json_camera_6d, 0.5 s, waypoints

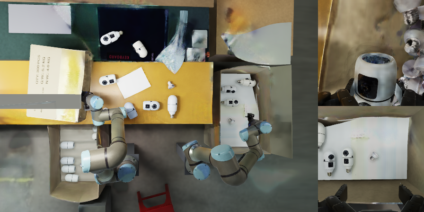R 648 125 2126, -9 -4 100, -1 100 4, 87. L -569 -90 2009, -62 -23 75, -78 14 -61, 68. Camera 2660, 8 4 -100
{"right": {"position": [0.648, 0.125, 2.126], "rotation": [0.996, 0.004, 0.087, -0.008, 0.999, 0.040], "gripper": 0.087}, "left": {"position": [-0.569, -0.090, 2.009], "rotation": [-0.036, 0.962, 0.270, -0.782, 0.141, -0.608], "gripper": 0.068}}

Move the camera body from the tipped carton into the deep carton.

{"right": {"position": [0.648, 0.125, 2.126], "rotation": [0.996, 0.004, 0.086, -0.007, 0.999, 0.040], "gripper": 0.088}, "left": {"position": [-0.524, -0.050, 1.978], "rotation": [-0.023, 0.968, 0.249, -0.812, 0.128, -0.569], "gripper": 0.027}}
